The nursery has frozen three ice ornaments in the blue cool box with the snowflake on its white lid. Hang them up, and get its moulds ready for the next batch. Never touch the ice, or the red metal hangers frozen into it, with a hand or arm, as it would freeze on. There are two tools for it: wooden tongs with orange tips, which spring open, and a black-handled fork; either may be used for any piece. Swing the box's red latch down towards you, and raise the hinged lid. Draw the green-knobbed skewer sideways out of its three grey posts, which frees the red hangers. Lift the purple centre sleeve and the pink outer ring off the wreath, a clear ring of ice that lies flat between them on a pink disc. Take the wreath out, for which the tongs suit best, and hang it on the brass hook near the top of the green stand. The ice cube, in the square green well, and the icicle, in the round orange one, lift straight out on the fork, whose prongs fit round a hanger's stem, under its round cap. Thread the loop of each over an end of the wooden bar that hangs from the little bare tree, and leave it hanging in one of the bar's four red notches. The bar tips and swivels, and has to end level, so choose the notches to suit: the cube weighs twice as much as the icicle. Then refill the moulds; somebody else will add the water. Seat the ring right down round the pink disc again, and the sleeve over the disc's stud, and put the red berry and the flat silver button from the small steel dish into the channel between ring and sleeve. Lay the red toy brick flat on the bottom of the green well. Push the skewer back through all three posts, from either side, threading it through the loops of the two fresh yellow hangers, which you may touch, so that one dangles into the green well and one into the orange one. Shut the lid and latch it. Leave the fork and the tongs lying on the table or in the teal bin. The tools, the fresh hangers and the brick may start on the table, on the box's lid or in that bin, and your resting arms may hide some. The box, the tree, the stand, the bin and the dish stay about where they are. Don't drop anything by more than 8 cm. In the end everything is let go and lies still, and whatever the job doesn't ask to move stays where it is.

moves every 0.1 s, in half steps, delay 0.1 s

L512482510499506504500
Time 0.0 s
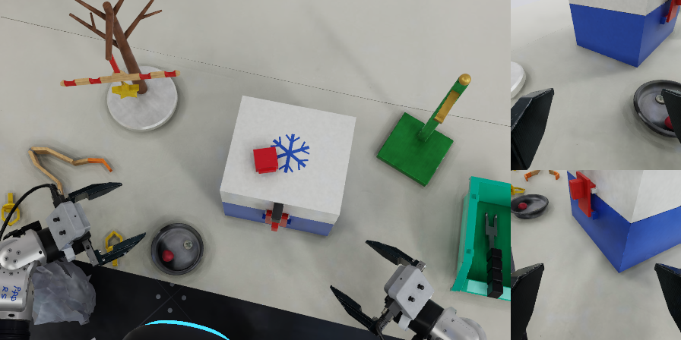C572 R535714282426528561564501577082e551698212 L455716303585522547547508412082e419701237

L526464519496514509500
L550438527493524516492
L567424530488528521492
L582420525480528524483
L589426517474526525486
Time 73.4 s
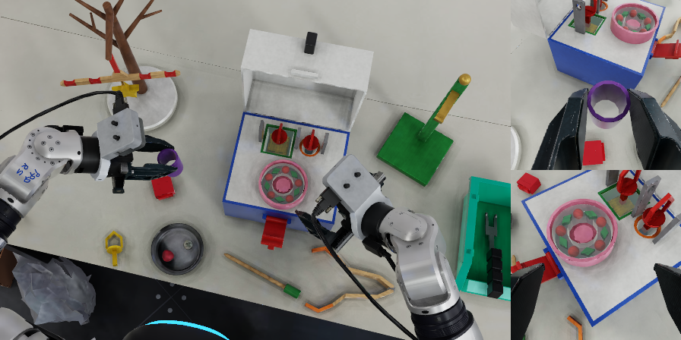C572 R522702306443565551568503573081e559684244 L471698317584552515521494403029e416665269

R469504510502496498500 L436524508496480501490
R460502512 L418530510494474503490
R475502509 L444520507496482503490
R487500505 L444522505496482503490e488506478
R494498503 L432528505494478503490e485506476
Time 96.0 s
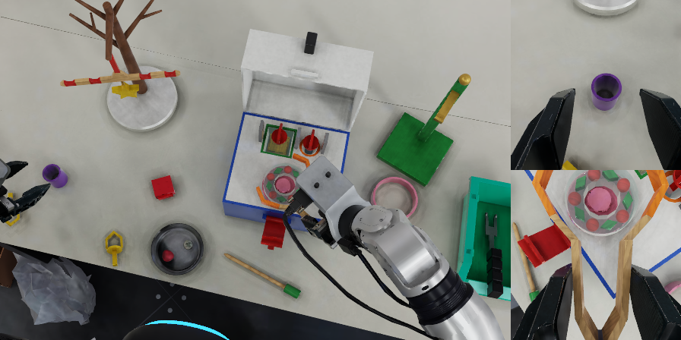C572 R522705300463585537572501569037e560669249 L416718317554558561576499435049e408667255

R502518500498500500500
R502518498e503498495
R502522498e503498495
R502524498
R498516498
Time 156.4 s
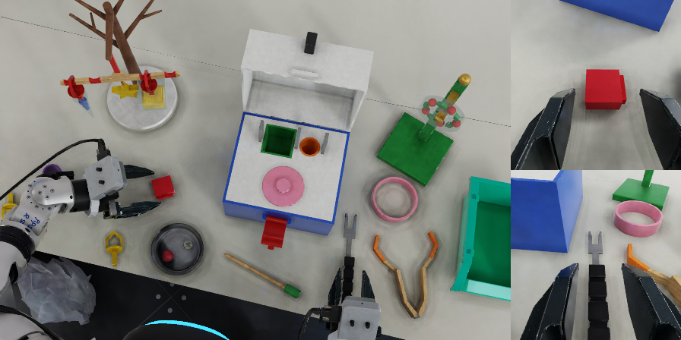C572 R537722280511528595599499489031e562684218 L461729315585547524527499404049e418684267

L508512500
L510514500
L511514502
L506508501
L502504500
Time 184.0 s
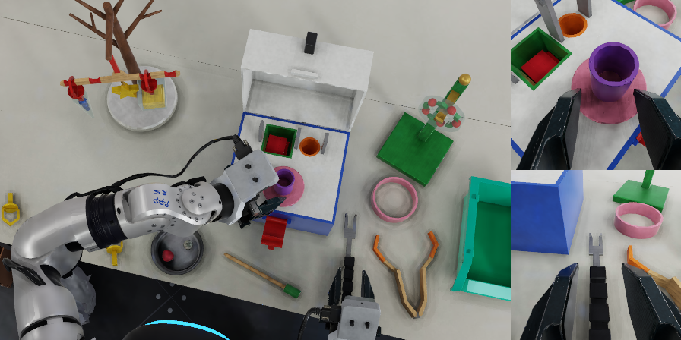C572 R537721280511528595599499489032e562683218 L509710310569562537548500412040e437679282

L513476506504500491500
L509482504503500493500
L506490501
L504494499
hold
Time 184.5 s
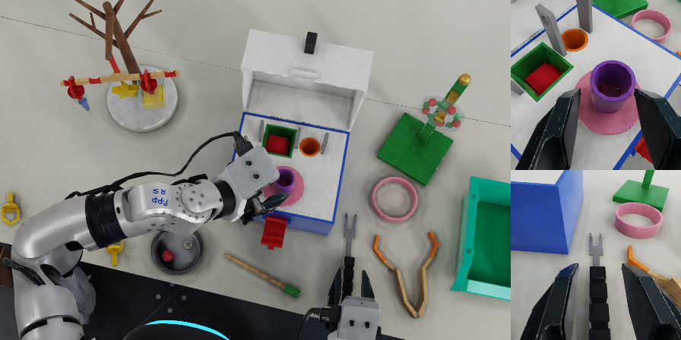C572 R537721280511528595599499489032e562683218 L511707311571559539548500412041e437679282

L493478493
L482460489
L464452481497502505500
L453454477493504507500
L436474474489506514500
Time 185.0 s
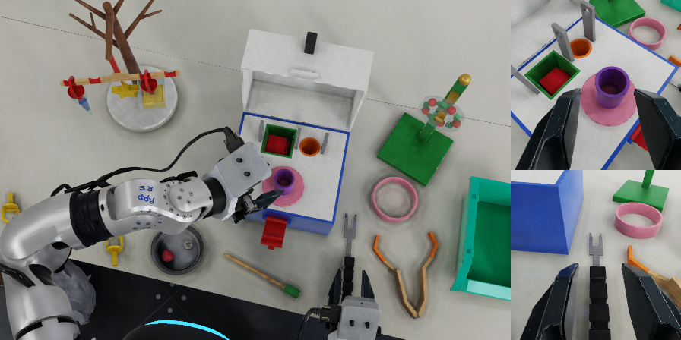C572 R537721280511528595599499489032e562683218 L507700310571559539548501412041e434675282

L427496471486508521500
L423510472484510523500
L423518472482510524495
L421522472481506526495
L426524474483506526500e476490480
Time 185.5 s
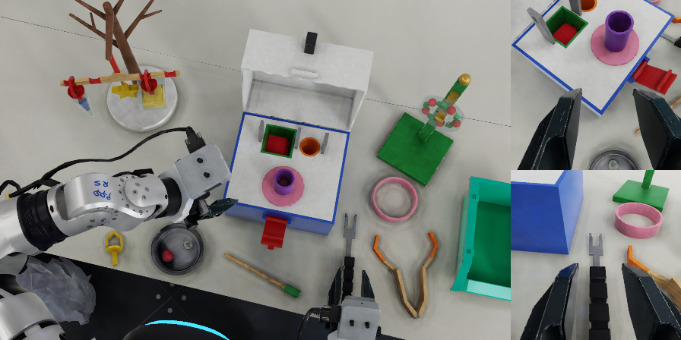C572 R537721280511528595599499489032e562683218 L491698305563572530543500410038e424667277

L428532473481502528494e478496482
L426542476481500528494
L429542481483498528500
L436552476485496527493
L439560469483494530493
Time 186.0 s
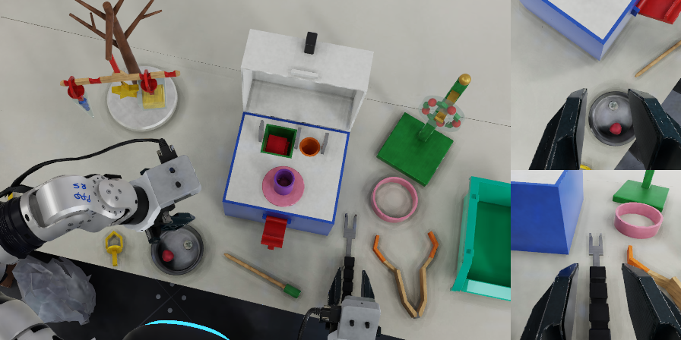C572 R537721280511528595599499489032e562683218 L477704300549585519541496409029e420665274

L441562467483492530500
L458544473487494519500
L470538471489496516500
L476536470491496518500
L477536466489496518500
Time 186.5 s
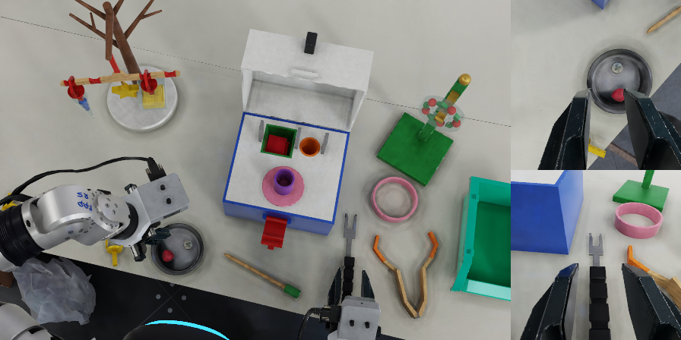C572 R537721280511528595599499489032e562683218 L468713295535593515544498410024e418666272

L479534467489496516500e500492500
L482530471489498514500e500490500
L485524476490498510500
L485524476490498510500
L490520478494498509500
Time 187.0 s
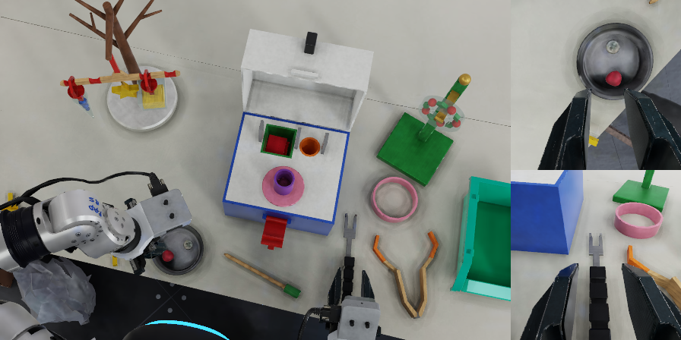C572 R537721280511528595599499489032e562683218 L465718291526596512544500410024e419665273

L492518477494498509500
L493518477494498509500
L492516481493498507500
L491514483491498506500
L489514486491496506500
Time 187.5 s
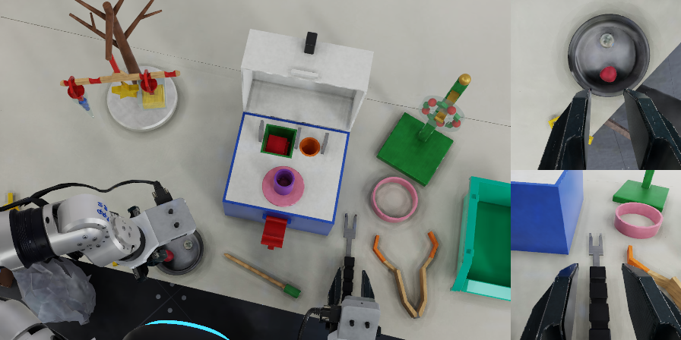C572 R537721280511528595599499489032e562683218 L465719288521597512543502410024e420663274

L492510489493496503500
L492508489494496503500
L489510488494496503500
L495506493
L497502496
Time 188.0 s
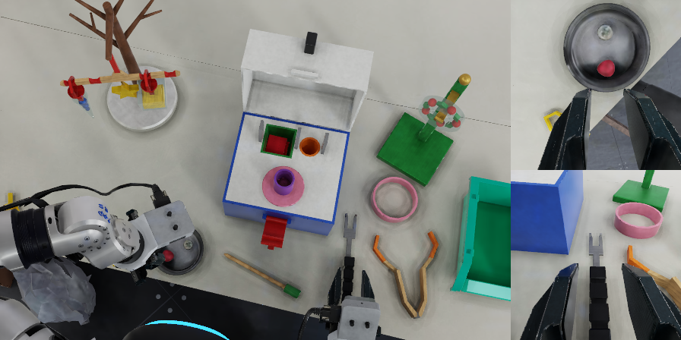C572 R537721280511528595599499489032e562683218 L464721287519598510545500411024e420662274

hold
Le498508498
Le498510500
Le498510500
Le498510500
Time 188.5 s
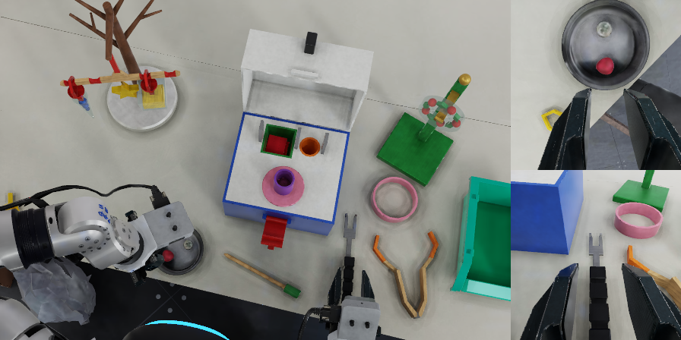C572 R537721280511528595599499489032e562683218 L464721287519598510545500411024e420661274

Le498512500
L504516501
L509534502
L509542506
L507538513
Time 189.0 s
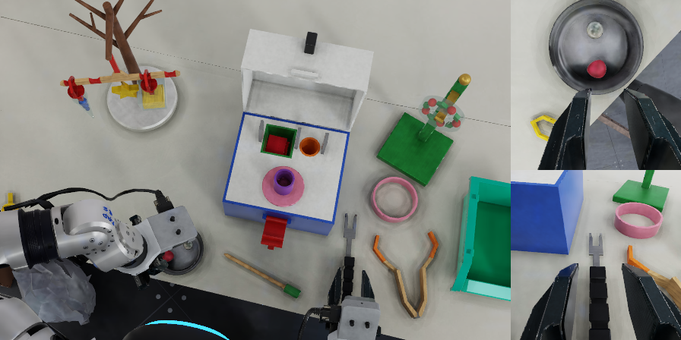C572 R537721280511528595599499489032e562683218 L465724286520598507545498411024e421663274

L504526511
L504522509
L503520506
L503522506
L501514506
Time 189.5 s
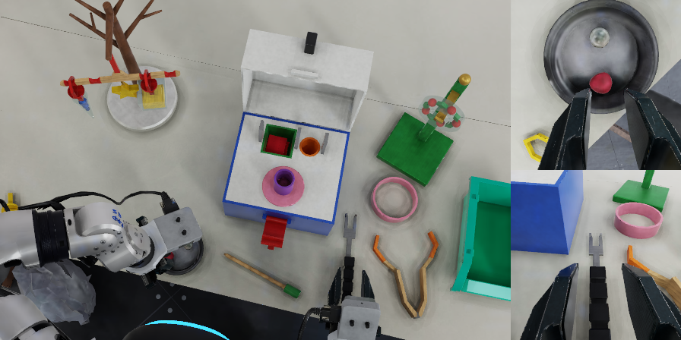C572 R537721280511528595599499489032e562683218 L466730287519598509546499411024e422667276

L501512506
L503514504
L503518504
L503516504
L501510504
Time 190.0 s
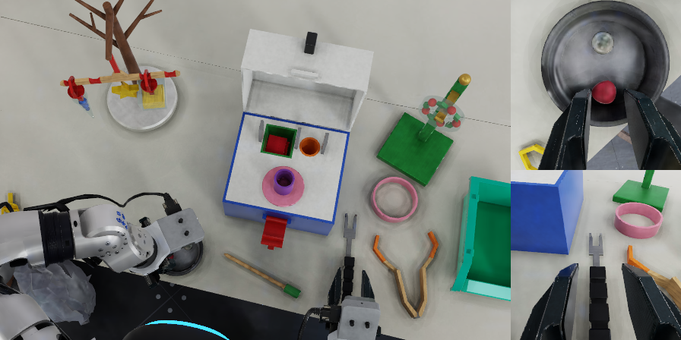C572 R537721280511528595599499489032e562683218 L467733287519598509546499411024e423668276

L500504502
L500502502500502500476
L500502500500502500476
L498502502502502502486
L498502502502502502486
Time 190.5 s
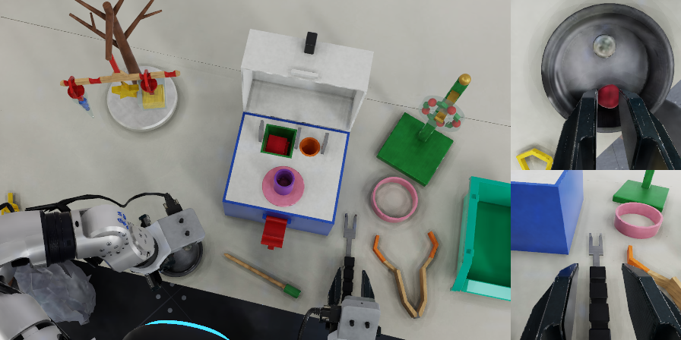C572 R537721280511528595599499489032e562683218 L467734287520598509546499411015e423669276

L500502500500502500486
hold
hold
hold
hold
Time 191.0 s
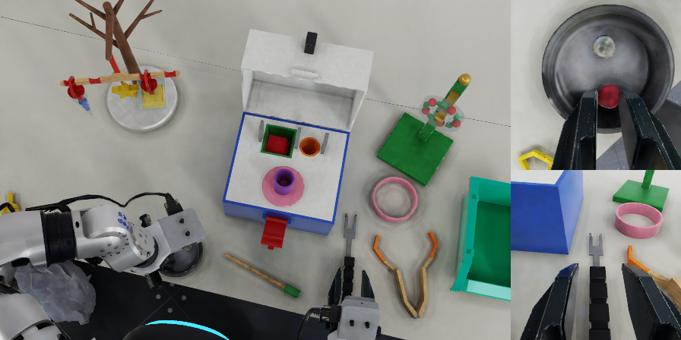C572 R537721280511528595599499489032e562683218 L467734288520598509545499411015e423668276

L500478500
L500456500
L508430509499502494490
L515418515496506489490
L537412534495510483490
L554410549494512481490
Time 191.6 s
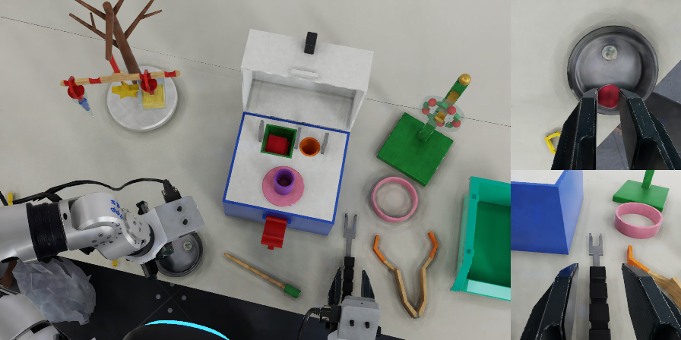C572 R537721280511528595599499489032e562683218 L469722291523597509542498409015e424662277

L569412560497510486490
L574416565501506494490
L575440551502500502490
L571462539503494507490
L566476528502492510490
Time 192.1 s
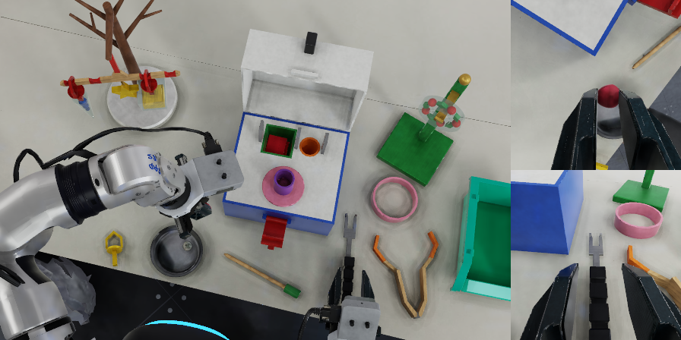C572 R537721280511528595599499489032e562683218 L485706302529596506534495406015e438656283

L540484517499492506490
L531494514501494506490
L534498510501496504490
L540498509503498504490
L531496512503494504490
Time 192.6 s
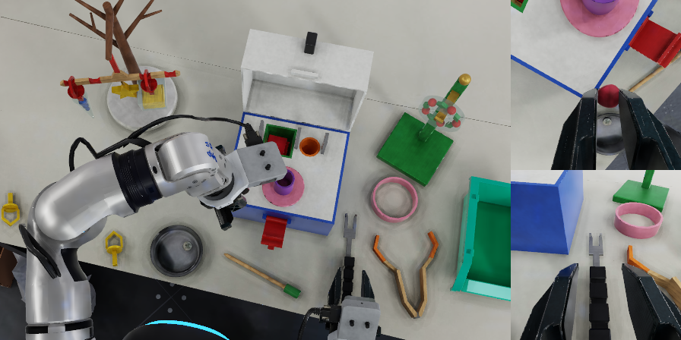C572 R537721280511528595599499489032e562683218 L496706304523597505535497407015e452655286

L520496510
L516496511
L516494509
L518494509
L518492509504498499490
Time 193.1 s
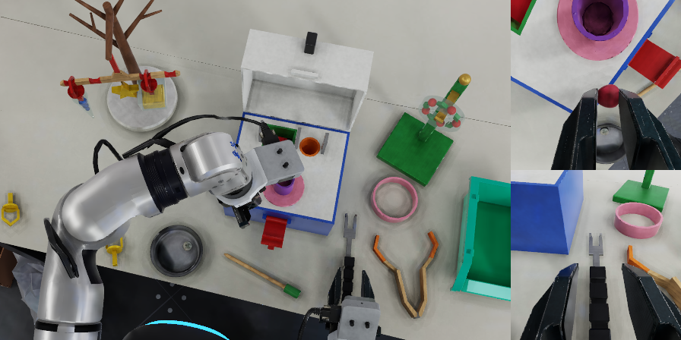C572 R537721280511528595599499489032e562683218 L501707304520598506537498407015e459655285

L518494509
L518494509504500501490
L512492510e515484493
L506490509
L501492506
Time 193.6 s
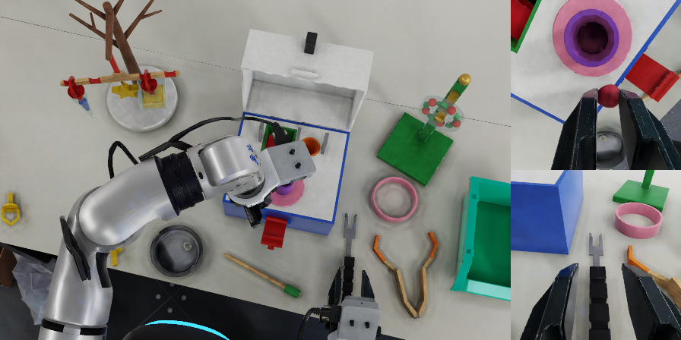C572 R537721280511528595599499489032e562683218 L504708305519598507537500407015e463654285

L502492502
L503490504
L503490504
L503492504
L500496502
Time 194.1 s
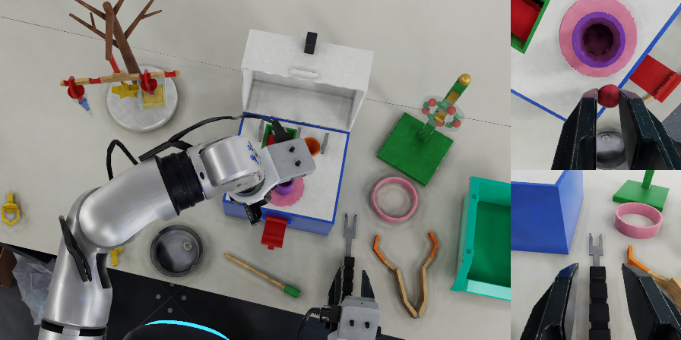C572 R537721280511528595599499489032e562683218 L504707306519598508537500407015e463653284

hold
hold
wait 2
L507506503502498500490
L511512506
L513516506
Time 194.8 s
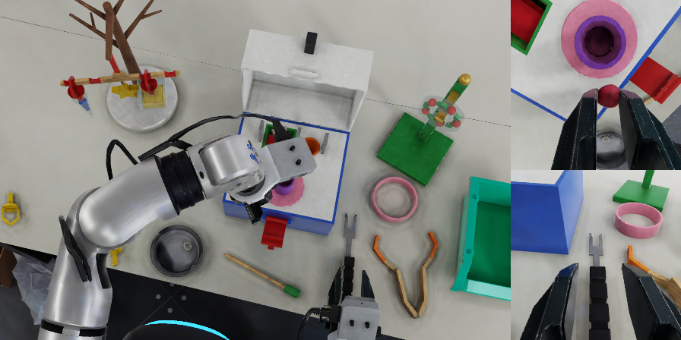C572 R537721280511528595599499489032e562683218 L504707306520598509538500407015e463653284

L511518506500498498490
L505514507
L503514506
L503516506
L505518505
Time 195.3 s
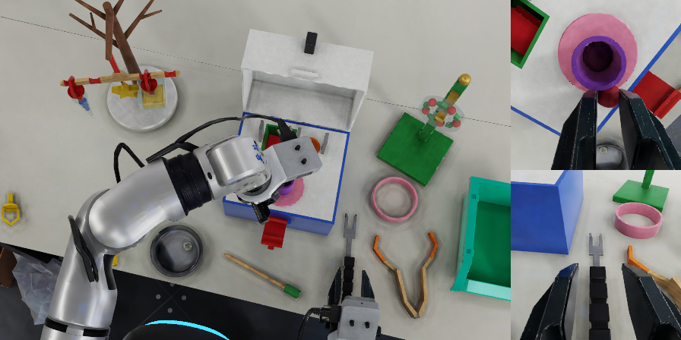C572 R537721280511528595599499489032e562683218 L507709307522597508539499408015e465655284

L503514506
L499510504
L498506502502500502514
L498506500502500502506
L500504498
